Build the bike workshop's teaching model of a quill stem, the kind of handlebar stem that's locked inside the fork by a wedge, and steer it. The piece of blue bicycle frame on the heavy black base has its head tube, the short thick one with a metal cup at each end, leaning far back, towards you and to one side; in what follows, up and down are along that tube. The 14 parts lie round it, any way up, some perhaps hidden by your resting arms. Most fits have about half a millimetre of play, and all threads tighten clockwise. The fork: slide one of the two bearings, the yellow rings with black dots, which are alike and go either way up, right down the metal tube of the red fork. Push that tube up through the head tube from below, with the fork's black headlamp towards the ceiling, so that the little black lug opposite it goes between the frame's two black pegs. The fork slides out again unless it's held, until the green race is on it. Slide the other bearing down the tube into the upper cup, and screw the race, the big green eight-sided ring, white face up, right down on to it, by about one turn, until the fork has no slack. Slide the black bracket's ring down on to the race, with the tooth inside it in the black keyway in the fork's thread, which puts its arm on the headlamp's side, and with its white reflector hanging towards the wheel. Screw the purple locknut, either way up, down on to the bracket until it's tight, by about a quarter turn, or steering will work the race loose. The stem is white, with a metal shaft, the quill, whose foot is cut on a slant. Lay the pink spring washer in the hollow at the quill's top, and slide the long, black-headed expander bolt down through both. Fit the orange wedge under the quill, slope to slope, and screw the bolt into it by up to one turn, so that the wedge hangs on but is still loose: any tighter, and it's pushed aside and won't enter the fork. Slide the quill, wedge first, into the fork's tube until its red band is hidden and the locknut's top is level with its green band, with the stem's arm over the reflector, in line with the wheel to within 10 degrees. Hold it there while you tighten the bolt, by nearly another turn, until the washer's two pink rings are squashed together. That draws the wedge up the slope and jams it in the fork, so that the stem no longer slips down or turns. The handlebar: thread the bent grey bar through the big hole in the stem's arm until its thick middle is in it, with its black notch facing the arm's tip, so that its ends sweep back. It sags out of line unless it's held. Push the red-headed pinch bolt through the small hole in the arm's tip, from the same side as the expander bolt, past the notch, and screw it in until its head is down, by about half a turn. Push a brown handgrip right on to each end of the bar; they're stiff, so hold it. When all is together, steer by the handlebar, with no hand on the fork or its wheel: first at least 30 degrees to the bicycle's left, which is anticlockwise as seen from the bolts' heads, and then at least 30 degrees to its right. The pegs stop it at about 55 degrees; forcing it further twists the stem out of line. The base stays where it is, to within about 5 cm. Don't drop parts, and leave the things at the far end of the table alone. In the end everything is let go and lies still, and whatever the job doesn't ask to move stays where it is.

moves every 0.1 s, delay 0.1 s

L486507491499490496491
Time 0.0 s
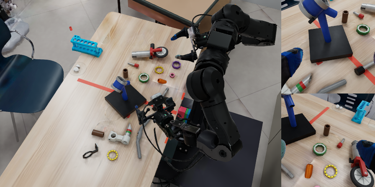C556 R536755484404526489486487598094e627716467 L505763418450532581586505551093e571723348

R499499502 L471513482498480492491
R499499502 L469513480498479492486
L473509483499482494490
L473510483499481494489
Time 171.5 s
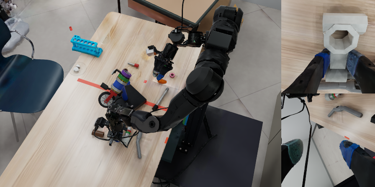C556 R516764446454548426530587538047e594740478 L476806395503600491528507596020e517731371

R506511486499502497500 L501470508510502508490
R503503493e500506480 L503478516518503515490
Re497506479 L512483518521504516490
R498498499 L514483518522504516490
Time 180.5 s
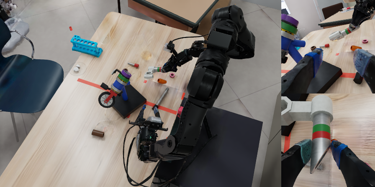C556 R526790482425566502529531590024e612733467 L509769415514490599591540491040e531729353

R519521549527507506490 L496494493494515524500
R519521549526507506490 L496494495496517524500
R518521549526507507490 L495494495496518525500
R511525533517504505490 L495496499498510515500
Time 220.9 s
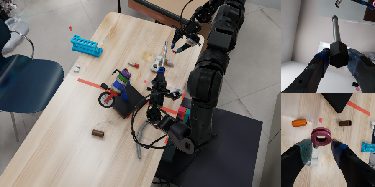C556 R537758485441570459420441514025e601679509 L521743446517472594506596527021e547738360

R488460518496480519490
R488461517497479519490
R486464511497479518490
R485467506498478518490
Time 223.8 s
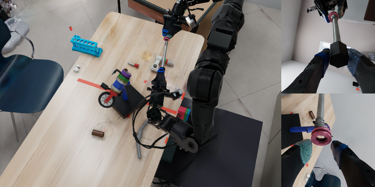C556 R525734479457537418462410479025e597694511 L521743446517472594506596528021e550740362

R501502499
R501502499
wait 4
R501501498
R501502496
R500502495
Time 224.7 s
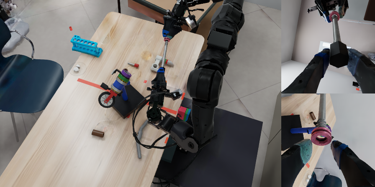C556 R526735478457537418461410480025e597695511 L521743446517472594506596527021e550740362

R499502495
R499502494
R499502492
R500500500500500500490
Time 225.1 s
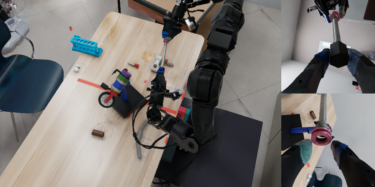C556 R525736477456538419461410479025e597695511 L520744446516473595506596527021e550740362

R500500500 L502499501
hold
hold
hold
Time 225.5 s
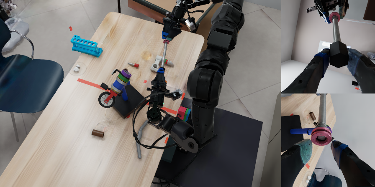C556 R525736476457537418462410479025e597695511 L521744446516472595506596527021e550740362

hold
R501500500
R502499499
R502499498
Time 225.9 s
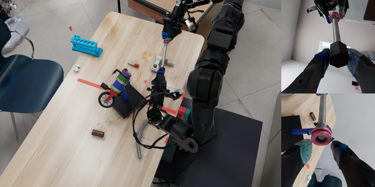C556 R525736476457537418461410480025e597695511 L521744446517472595506596527021e550740362

R502500499
R501500498
hold
R499500498
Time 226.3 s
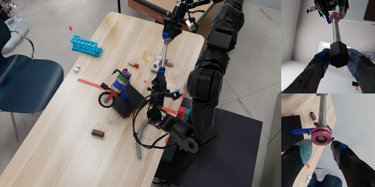C556 R525736476456537418461410479025e597694511 L521744446517472595506596527021e550740362

R498499497
R498500498
R497501498
R499502498
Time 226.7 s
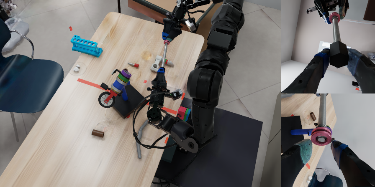C556 R525736475457537418461410480025e597695511 L521744446517472595506596527021e550740362

R500503498
R501502499
R502501498
R501500497
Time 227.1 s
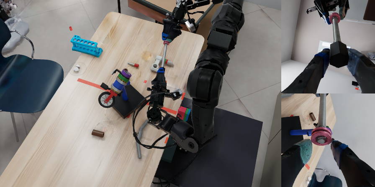C556 R525737475456537418461410480025e597695511 L521744446516472595506596527021e550740362

R501499496
R499500497
R499501498
R499502497
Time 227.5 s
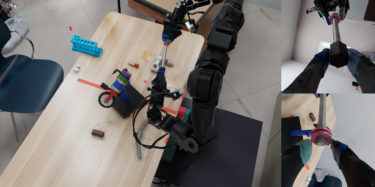C556 R525736474456537418462410480025e597695511 L521743446517472595506596527021e550740362

R498502494
R499502493
R499502492
R499503492
